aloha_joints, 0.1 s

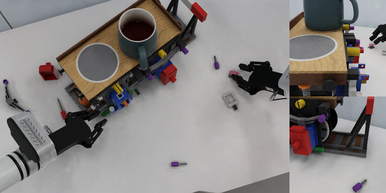R joints 16 83 -134 -40 -15 -40 60, 420 -317 36, 64 47 -61, 59 -80 0, 29. L joints -25 -100 124 48 46 46 -68, 396 52 75, 35 -81 -47, -92 -39 -1, 20. Camera 166 10 922, 28 -9 -96, -29 -96 0
[-0.445, -1.753, 2.171, 0.832, 0.806, 0.801, -1.183, 0.32, 0.281, 1.453, -2.344, -0.705, -0.263, -0.695, 1.056, 0.47]

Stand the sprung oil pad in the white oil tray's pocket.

[-0.445, -1.753, 2.171, 0.832, 0.806, 0.801, -1.183, 0.33, 0.318, 1.507, -2.341, -0.618, -0.263, -0.722, 1.037, 0.48]
